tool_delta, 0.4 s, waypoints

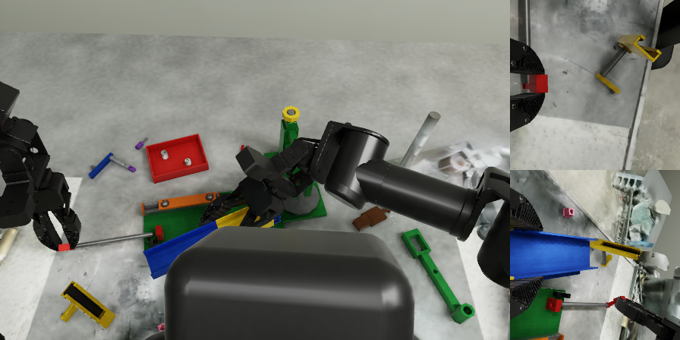R -87 727 364, -76 55 -36, -42 1 91, 54. L -388 756 366, 5 95 -29, -98 0 -18, 22. Camera 833, 0 81 59, 100 0 0

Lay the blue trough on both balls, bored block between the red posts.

R552555553485503508488 L500500500500500500488
